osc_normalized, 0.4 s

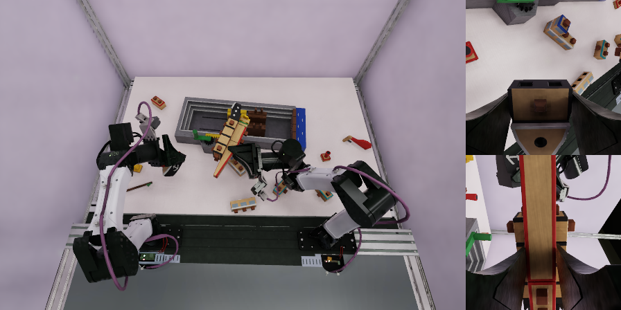R 231 31 223, -9 99 6, -18 -7 98, 31. L 238 225 174, 54 -62 -56, -32 -77 55, 63. Camera -168 6 935, 48 2 -88, 2 -100 -2

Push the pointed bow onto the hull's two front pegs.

[0.002, -0.002, -0.003, -0.003, -0.006, 0.000, 1.00, -0.118, -0.131, 0.166, -0.423, 0.111, -0.106, 0.50]
